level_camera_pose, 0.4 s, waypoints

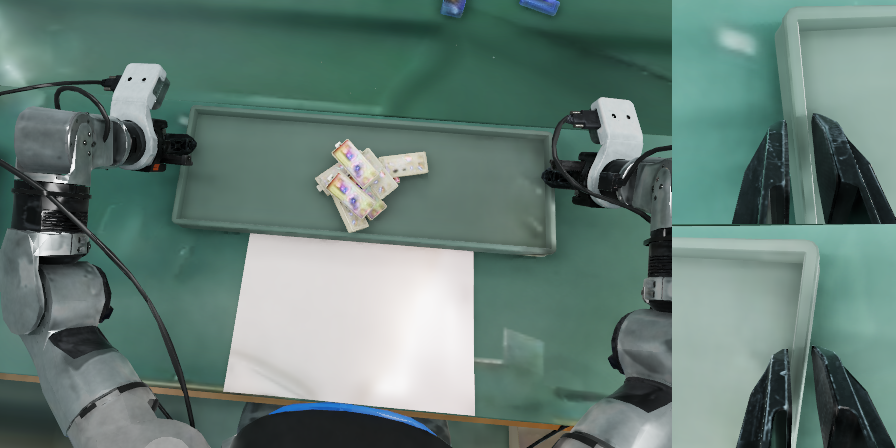R 283 592 255, -24 86 45, 97 25 5, 11. L -200 592 296, 31 86 40, 95 -24 -21, 11. Camera 637, 0 95 30, 100 0 0
R571648314476586545597525505011 L450648324531586540595476479011

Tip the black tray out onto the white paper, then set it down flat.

R570637315477565573597519513000 L450636325534565568594481471000
